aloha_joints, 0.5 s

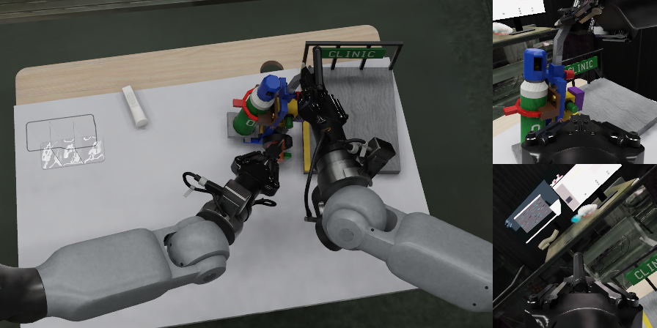R joints -23 43 -33 108 91 27 44, 646 -155 236, 98 6 -19, -8 -75 -66, 15. L joints -9 -60 78 -99 -74 -2 -34, 563 -101 121, 70 -59 -40, -67 -74 -10, 0. Camera 107 29 1270, 35 -5 -94, -14 -99 0
[-0.151, -1.043, 1.358, -1.731, -1.295, -0.033, -0.587, 0.00, -0.400, 0.745, -0.574, 1.885, 1.592, 0.474, 0.767, 0.17]

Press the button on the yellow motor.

[0.041, -1.280, 1.373, -1.483, -1.050, -0.236, -0.751, 0.00, -0.557, 0.644, -0.435, 1.874, 1.805, 0.539, 0.495, 0.09]
